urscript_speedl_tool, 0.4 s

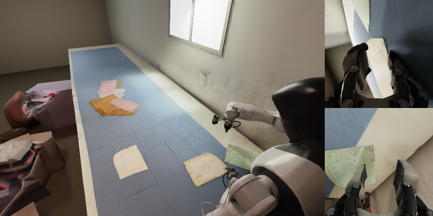R 529 909 1059, 11 96 24, 41 -26 87, 50. L 481 1055 764, 14 45 88, -8 89 -45, 32. Camera 1077, 0 55 83, 100 0 0

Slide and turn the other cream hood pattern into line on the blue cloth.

speedl(in_tool([0.000, 0.000, 0.000, 0.00, 0.00, 0.00]), a=5) # right
rq_move(149) # right
speedl(in_tool([-0.024, -0.021, 0.042, 0.02, -0.16, -0.08]), a=5) # left
rq_move(184) # left
